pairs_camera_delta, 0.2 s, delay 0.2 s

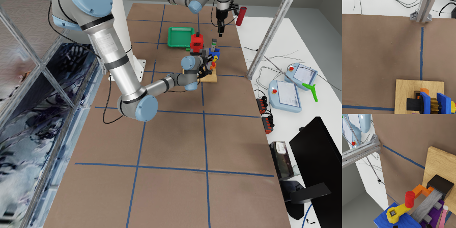R 258 -366 1214, 54 -27 80, -71 36 60, 38. L 342 -564 1222, 13 56 82, -2 83 -56, 52. Camera 1005, 1 -57 -82

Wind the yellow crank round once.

R: position x=-1 y=+2 z=+2 rotation rx=+0.2 ry=-0.3 rz=+0.2 grip=+1 | L: position x=-58 y=+31 z=-62 rotation rx=-0.5 ry=+11.1 rz=-5.0 grip=+1
